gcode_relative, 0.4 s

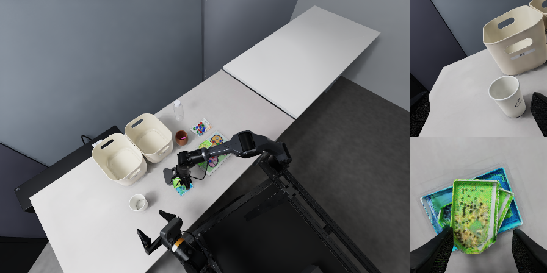R 276 118 51, 6 13 -99, 89 -45 0, 59. L 180 337 198, 97 18 -18, 8 -87 -48, 100. Camera -7 246 972, 36 -36 -86, -70 -72 1

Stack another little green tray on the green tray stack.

T1 G91 G1 X6.2 Y-55.8 Z1.0 A-0.2 B0.1 C10.4 S64.2
